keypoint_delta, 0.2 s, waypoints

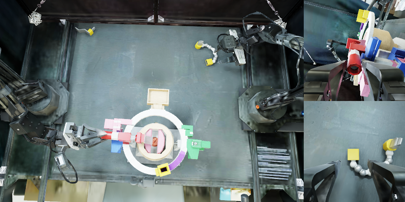R 290 946 471, -60 80 -5, -22 -10 97, 45. L -157 773 98, 100 -2 -6, 1 97 -24, 26. Camera 1008, 0 96 27, 100 0 0

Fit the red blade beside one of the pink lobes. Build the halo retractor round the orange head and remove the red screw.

R500500500501500496499499505 L499501498500476517500528485
